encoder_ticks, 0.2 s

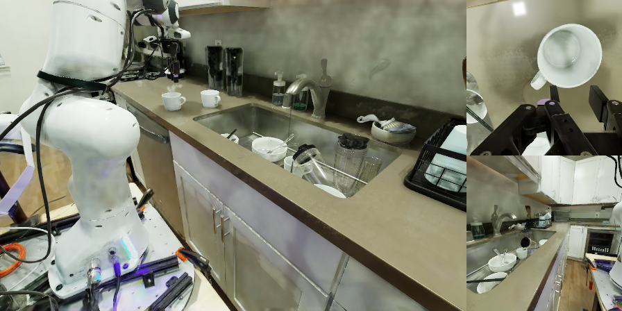R joints 25 25 30 -85 -13 110 68, 454 520 144, 2 5 -100, 19 98 5, 38. Camera -27 -498 352, 55 67 -49, 77 -64 -1
2327,2332,2390,1080,1905,3296,2823,38

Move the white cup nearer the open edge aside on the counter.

2277,2256,2401,866,1949,3469,2798,38
